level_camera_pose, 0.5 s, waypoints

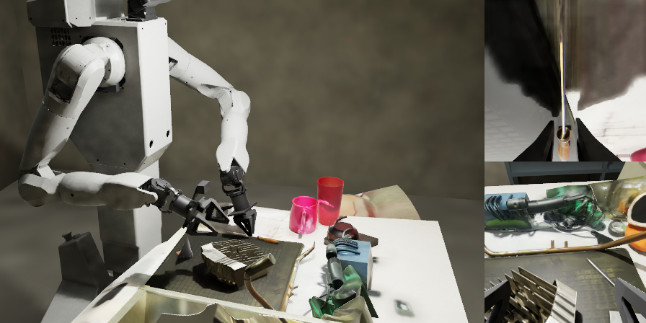R -65 732 1460, 88 36 -32, -34 -1 -94, 89. L 29 906 1761, 31 94 -16, 47 0 88, 18. Camera 931, 0 34 94, 100 0 0
R484683615588536468466499406089 L507727690531594484547500588018

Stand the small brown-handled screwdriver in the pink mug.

L507729690531594483547501588000
